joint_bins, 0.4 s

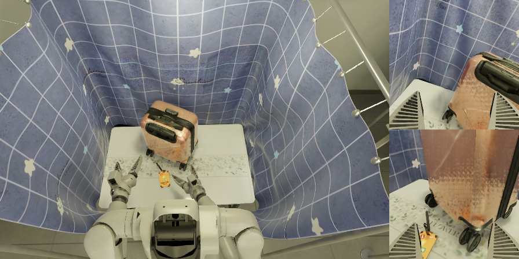R joints -110 -8 -18 -115 -8 -10 8, 395 6 162, 79 44 -43, 48 -88 -1, 119. L joints 140 -18 -9 -168 -16 32 -10, 356 267 407, 93 3 -37, 14 -94 29, 119. Camera -140 -46 1521, 52 -2 -85, -1 -100 1

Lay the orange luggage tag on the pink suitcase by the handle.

170 143 107 214 121 169 119 253 128 128 128 128 128 128 128 253
